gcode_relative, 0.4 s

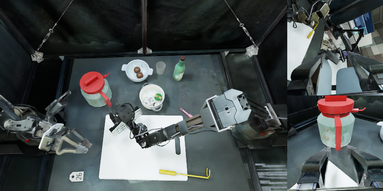R 78 141 75, 74 64 -21, 66 -75 0, 34. L -116 191 244, -26 -94 -23, -45 -9 89, 50. Camera -223 11 811, 44 0 -90, -3 -100 -1

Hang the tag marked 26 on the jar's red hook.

T2 G91 G1 X-19.8 Y28.1 Z-32.7 A3.4 B-3.2 C-3.9 S49.8
